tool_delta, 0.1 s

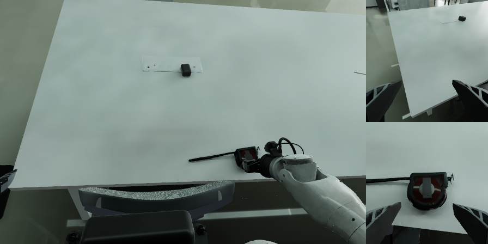R 371 833 428, -11 83 55, 98 0 20, 80. L -434 741 319, 26 58 78, 95 1 -32, 80. Camera 913, 10 81 58, 99 -12 0

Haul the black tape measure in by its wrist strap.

R494502512500499499500
